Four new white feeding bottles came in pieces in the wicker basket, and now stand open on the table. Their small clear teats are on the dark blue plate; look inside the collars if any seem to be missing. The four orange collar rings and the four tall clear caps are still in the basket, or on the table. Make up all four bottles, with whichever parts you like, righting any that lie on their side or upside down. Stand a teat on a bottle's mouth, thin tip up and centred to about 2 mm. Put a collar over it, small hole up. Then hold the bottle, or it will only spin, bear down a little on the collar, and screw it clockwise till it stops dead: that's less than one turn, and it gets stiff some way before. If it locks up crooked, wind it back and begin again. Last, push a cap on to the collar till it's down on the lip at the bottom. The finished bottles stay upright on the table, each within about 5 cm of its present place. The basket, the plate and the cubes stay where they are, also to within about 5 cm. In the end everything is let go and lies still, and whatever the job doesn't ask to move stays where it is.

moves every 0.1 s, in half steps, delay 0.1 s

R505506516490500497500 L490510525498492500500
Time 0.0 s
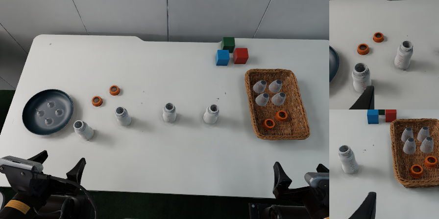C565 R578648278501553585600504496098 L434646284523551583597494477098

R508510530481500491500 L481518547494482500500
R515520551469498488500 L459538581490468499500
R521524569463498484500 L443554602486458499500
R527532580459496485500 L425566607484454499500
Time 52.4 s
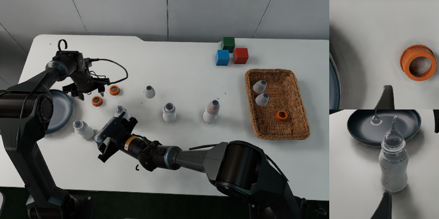C565 R442688314426546549558507581073 L426702357499600502598500520069

R434568504525516520500 L496500502
R454552503519510515500 L498496500
R474526502511506509500 L498496500
R486508503506504506500
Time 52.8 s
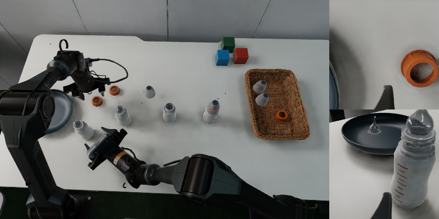C565 R432700314427530561564501577073 L426703357499600501598500521069

R494500502
R496498500
R496500498
R496502498
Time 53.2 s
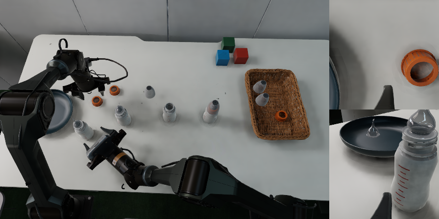C565 R431700314427528562565501576073 L426702357499600501598501521069

R496502498
hold
hold
hold
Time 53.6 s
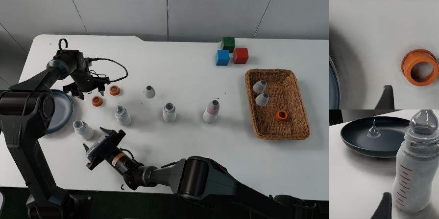C565 R431701314427528562565501576073 L426702357499600501598501522069

hold
R491512509 L500520500500500500487
R481524515 L502538502500500500487
R470536524 L502552502500500500493
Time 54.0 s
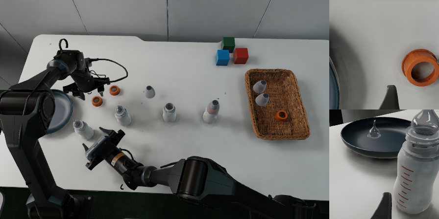C565 R430701315427527563565501576073 L425704357499600500598501522060

R462546533 L502558502
R460542535 L502552500
R464536534496500494500 L502544500
R474526530496500494500 L502528500
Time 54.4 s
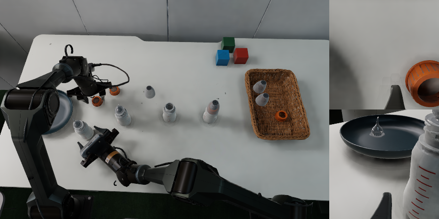C565 R423707318426525563565501576073 L426712357499600499598501522056

R480518525 L502514498
R489512515 L502506498
R496510506 L502504498
R500508504498498498484 L502504498
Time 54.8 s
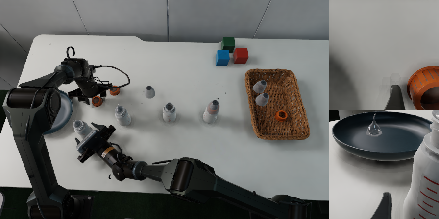C565 R419709322427526563566501575073 L426714357499600500598501522056

R502508504498498498484 L502504498
R502508504498498498492 L502504498
R500506504
R500504502
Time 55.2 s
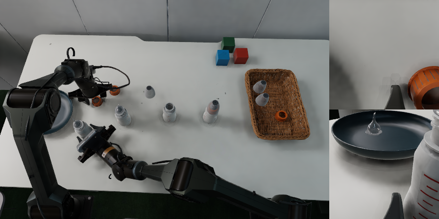C565 R419709322427527563565500576058 L426715357499600500598501522056

hold
R500502500498500500486
R500500498498500500486
R500500500500500500493
